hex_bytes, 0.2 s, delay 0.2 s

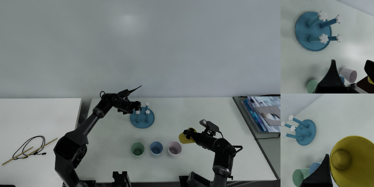R 280 725 313, -24 78 58, 84 46 -28, 79. L -22 702 462, 52 81 26, 85 -53 -4, 56. Camera 940, 0 77 64, 100 -1 0

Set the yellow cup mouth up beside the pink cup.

77B8EF89F7AA7996C36807FC7968A28A482D931727
